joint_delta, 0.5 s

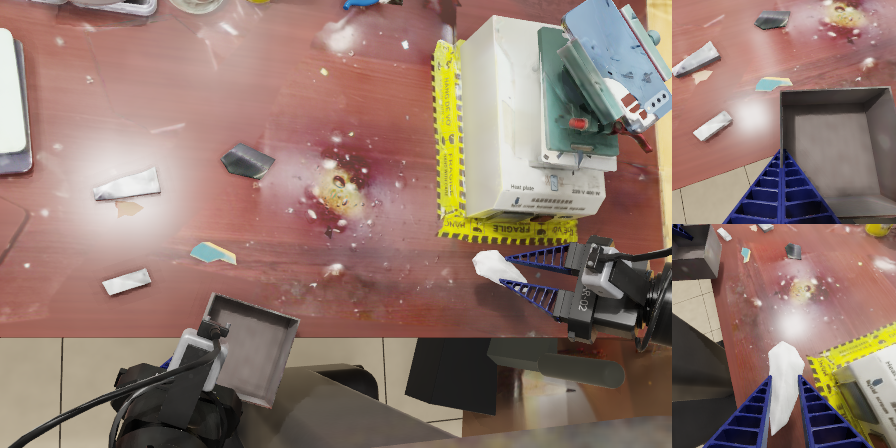R joints 25 -89 23 -133 -96 16 -153, 181 -203 120, 27 65 -71, 92 -38 0, 27. L joints 63 27 -23 -140 4 25 98, 112 172 65, 61 -23 -76, -36 -93 0, 2. Camera 154 199 710, 14 -29 -95, -4 -96 28

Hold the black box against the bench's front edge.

R500500500500500500500490 L645412503563478338496498
